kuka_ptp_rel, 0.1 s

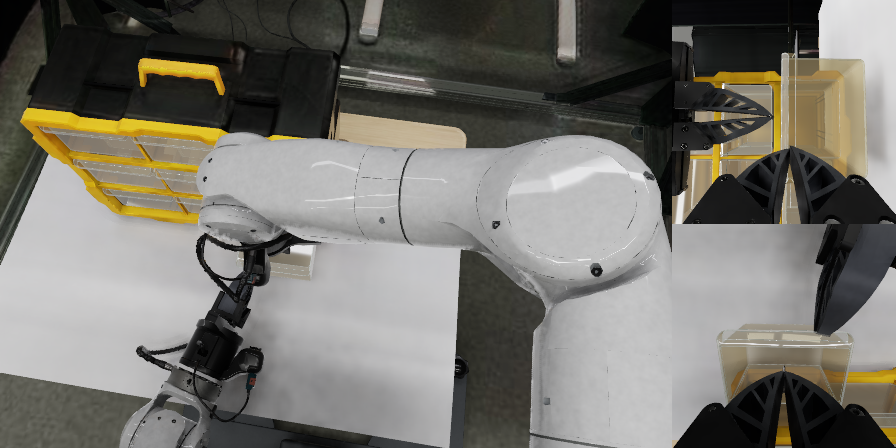R joints 3 -91 -27 -84 -3 -6 63, 372 101 126, 11 1 -99, -4 100 0, 1. L joints 132 -96 -92 -100 103 -14 34, 323 136 96, 97 -22 0, 0 0 -100, 10. Camera 125 -34 844, 37 6 -93, 17 -99 0

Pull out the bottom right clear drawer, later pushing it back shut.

R: PTP_REL {A1 -1.86, A2 -0.75, A3 -1.21, A4 1.94, A5 -1.17, A6 -0.26, A7 -1.35}
R: GRIP(0.0)
L: GRIP(0.0)
